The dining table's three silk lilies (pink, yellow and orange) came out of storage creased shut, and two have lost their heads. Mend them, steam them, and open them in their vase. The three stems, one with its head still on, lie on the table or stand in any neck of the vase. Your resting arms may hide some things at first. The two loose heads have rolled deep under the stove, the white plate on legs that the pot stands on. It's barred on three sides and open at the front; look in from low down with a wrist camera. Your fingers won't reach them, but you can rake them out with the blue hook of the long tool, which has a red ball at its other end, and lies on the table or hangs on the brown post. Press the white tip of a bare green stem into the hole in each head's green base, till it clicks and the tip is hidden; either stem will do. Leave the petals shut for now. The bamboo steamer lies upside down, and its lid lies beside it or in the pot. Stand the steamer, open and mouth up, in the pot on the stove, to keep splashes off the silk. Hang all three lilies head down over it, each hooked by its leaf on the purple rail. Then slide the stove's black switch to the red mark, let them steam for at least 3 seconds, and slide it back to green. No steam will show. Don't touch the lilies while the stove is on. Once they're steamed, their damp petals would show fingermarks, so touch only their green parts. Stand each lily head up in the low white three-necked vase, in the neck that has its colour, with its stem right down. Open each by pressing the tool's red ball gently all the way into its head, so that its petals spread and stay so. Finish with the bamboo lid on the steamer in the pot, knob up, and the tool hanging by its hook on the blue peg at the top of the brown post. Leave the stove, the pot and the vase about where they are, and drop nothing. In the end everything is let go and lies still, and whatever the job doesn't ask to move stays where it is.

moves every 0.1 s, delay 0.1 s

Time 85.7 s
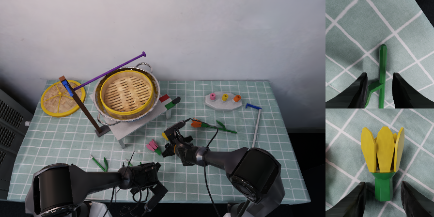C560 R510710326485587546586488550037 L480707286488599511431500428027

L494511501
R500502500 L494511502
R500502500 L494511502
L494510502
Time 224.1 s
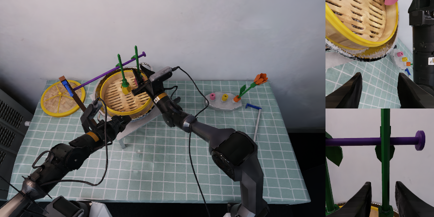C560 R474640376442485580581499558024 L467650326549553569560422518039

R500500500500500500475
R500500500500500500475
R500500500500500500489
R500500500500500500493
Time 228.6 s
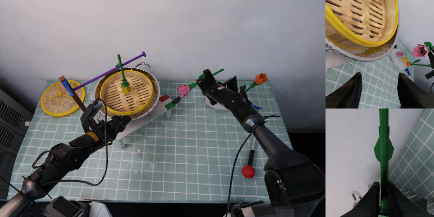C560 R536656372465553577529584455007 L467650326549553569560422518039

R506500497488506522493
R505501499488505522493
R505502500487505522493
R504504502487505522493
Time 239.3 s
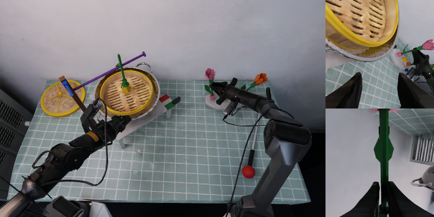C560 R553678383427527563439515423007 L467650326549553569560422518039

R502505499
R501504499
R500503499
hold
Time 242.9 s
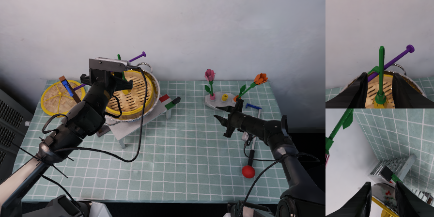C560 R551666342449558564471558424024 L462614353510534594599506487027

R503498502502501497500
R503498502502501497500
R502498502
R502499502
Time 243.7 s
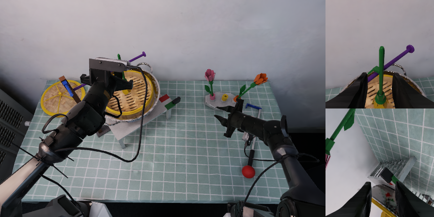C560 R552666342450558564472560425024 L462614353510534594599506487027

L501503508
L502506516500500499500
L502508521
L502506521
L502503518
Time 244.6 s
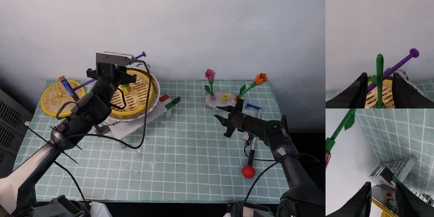C560 R552666342450558564472560425024 L464618362510534593599506487027

L501501510
L501500510500501498500
L501501509
L501500506
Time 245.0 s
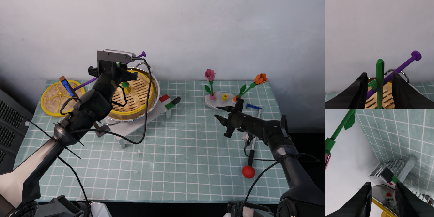C560 R552666342450558564472560425024 L464618365510534593599505488027

L501500503
L501499501
L501498501
hold
hold
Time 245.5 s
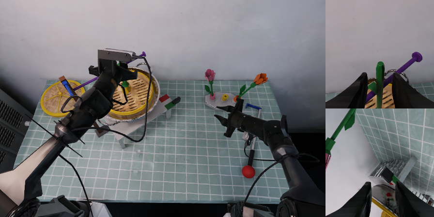C560 R552666342450558564472560425024 L464619366510535593599505488027

hold
hold
hold
hold
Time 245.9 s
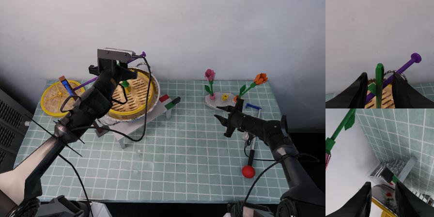C560 R552666342450558564472560425024 L464619366511534593599504487027

L500500500500500500473
L500500500500500500473
L500500500500500500487
L500500500500500500493
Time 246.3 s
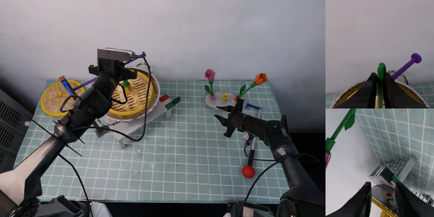C560 R552666342450558564472560425024 L464618366511534593599504487007

L500500500500500500493
L500500500500500500493
L502490497
L504481494
L503471493
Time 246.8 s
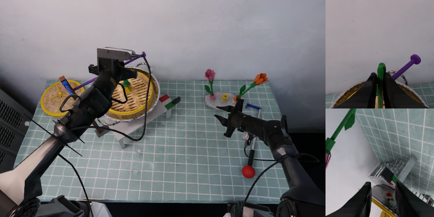C560 R552666342450558564472560425024 L464617366511534593599504487007

L503468492
L509475483
L516484475
L520492469496499500493
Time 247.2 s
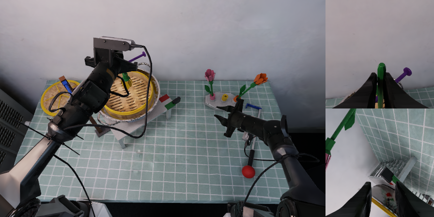C560 R552666342450558564472560425024 L468607362512534593599504486007

L519490466496497498493
L505481483492499494493
L493473500487501491493
L495473510487509491493
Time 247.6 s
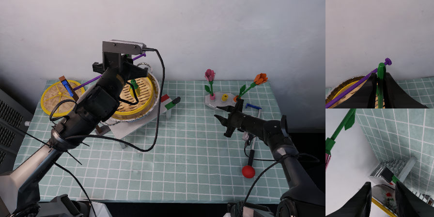C560 R552666342450558564472560425024 L473602355513539591599499486007

L505481510487515491493
L519491507490520491493
L526496505492521490493
L531502503494521488493
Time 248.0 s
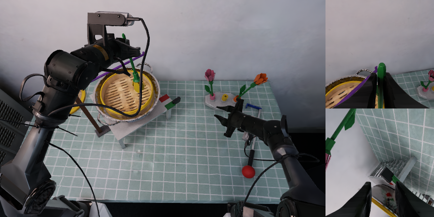C560 R552666342450558564472560425024 L474594359532547582595485472007

L534505503494519486493
L534507504494517483493
L534506506494514481493
L531508507493510479493
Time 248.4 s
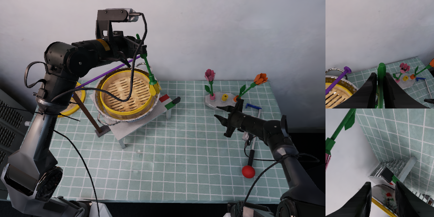C560 R552666342450558564472560425024 L485596361555546570584467456007

L529512508491508479493
L526515511490505478493
L525516513490503478493
L524517515490499478493
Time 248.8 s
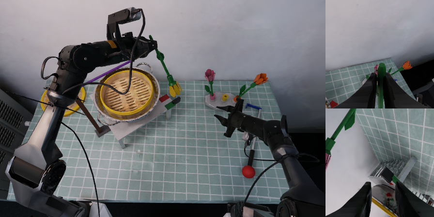C560 R552666342450558564472560425024 L495601364572536560567442454007

L523518516489497478493
L523522517489494479493
L526526516488493479493
L527531514488491482493
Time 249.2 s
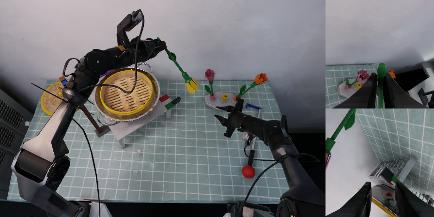C560 R552666342450558564472560425024 L501607369575527560556425465007

L526534512488490484493
L520528509490492488493
L519530505491491490493
L519533503491490491493
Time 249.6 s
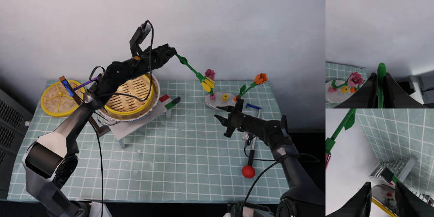C560 R552666342450558564472560425024 L509618374572523565545413480007

L521536501491490492493
L521540497491490493493
L520541494492490494493
L519541492493489495493
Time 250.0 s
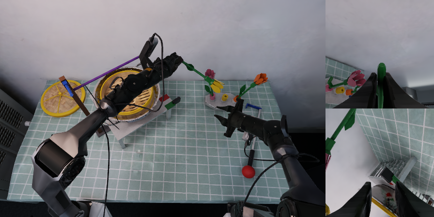C560 R552666342450558564472560425024 L515629374567523571540409492007

L513529494496492497493
L511529491497493498493
L511532487498492498493
L513537484498491498493
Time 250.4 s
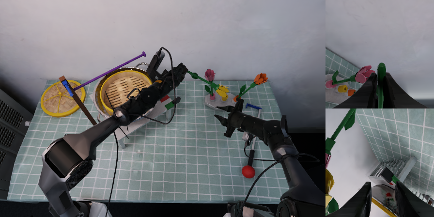C560 R552666342450558564472560425024 L520639372559526576538407502007

L512529486499494499493
L509529484499494500493
L506531481499492500493
L505533479499490499493
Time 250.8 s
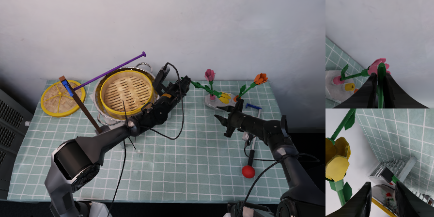C560 R552666342450558564472560425024 L523649367553526581537407506007

L505528482499493499493
L502524483500494500493
L500519484501494501493
L498516484502495501493
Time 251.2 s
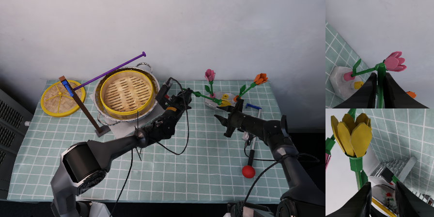C560 R552666342450558564472560425024 L524658362546526585537407509007

L499515485501496501493
L499513487500497501493
L499511490500497500493
L499510491
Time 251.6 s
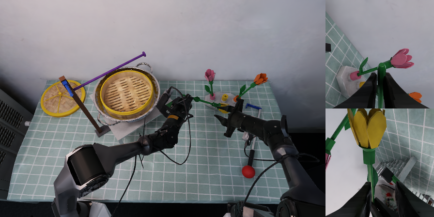C560 R552666342450558564472560425024 L524662358541525587537408509007

L499509491500498500493
L499510491500498501493
L500510490501498501493
L500508492
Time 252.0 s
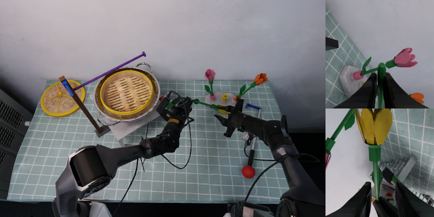C560 R552666342450558564472560425024 L524664356539525589537408510007

L500505494
L499503496
L499503497
L499503497
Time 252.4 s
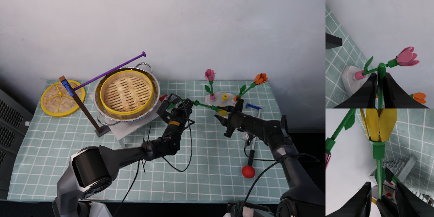C560 R552666342450558564472560425024 L524665355538524589537408509007

L500503497
L500502497
L501500498
hold
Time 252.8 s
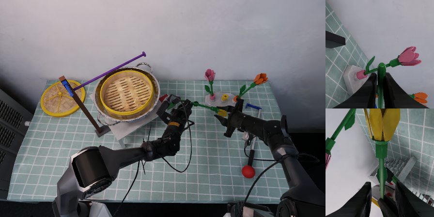C560 R552666342450558564472560425024 L524666354538525589537408510007

hold
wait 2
R495505507500499501500
R491511514
R488516518501499502500
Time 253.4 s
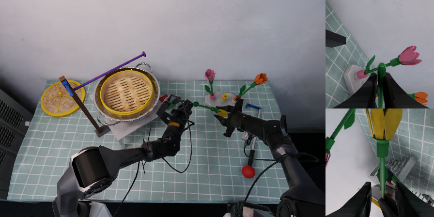C560 R550667343449558564473560425024 L524667354538525589537408510007

R489516519
R491513515
R492511512
R493509511500499501500
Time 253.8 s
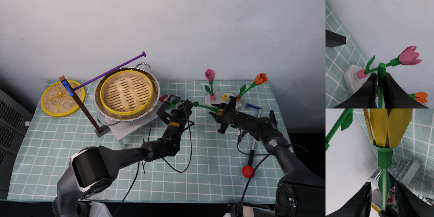C560 R548671348449557565472560425024 L524667354538525589537408510007

R493508510
R494508508
R495507506
R496507506
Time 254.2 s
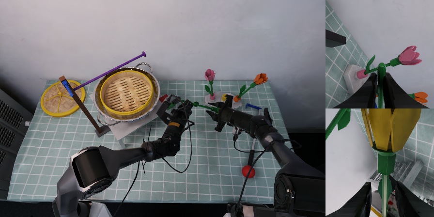C560 R546673351448557564473560425024 L524667354538525589537408510007

R496507507
R496506507
R497505505
R498504502
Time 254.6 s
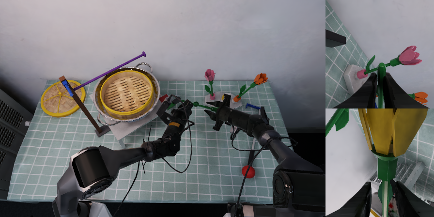C560 R545675353448557564473560425024 L524667354538525589537408510007

R499503501
R499503501
R499503501499500501475
R500503501499500501475
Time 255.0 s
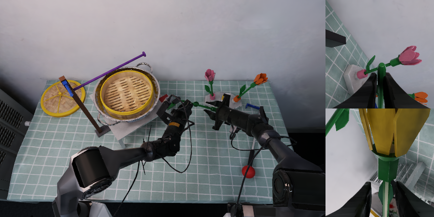C560 R544675353449556565473560425017 L524667354538525589537408510007

R500502500500500500489
R500502500500500500493
R500502500500500500493
R500501500500500500493
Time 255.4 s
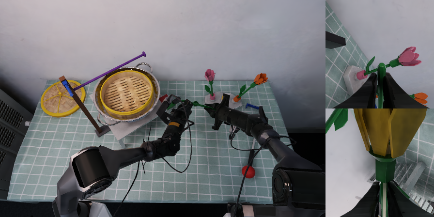C560 R544675353448556564472560425007 L523666355537525589538408510007

hold
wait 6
L501500499499500500520
L501501499499500500520
L500500499499500500514
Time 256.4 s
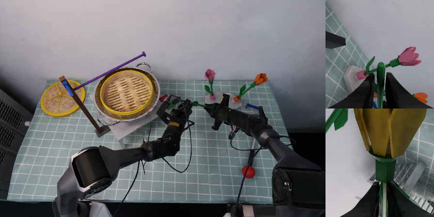C560 R544676353448556564473560425007 L524666354538525589538408510025

L498500502
L497499503
L497499503
L497499502
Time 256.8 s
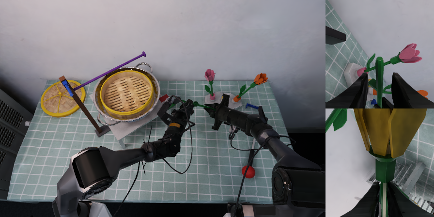C560 R544676353448556564473560425007 L524667353538525589538408510026

L498499502
hold
L494496487
L489493473
L488495473
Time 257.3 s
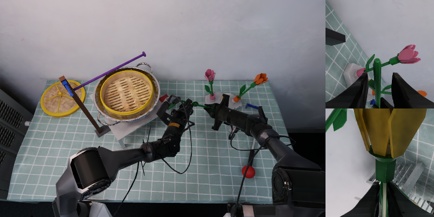C560 R544676353448556564473560425007 L522665351538526589537408510026

L501489474502505497514
L513482477503510494514
L512486484503509495507
R505505501501499493493 L522485485503513495500
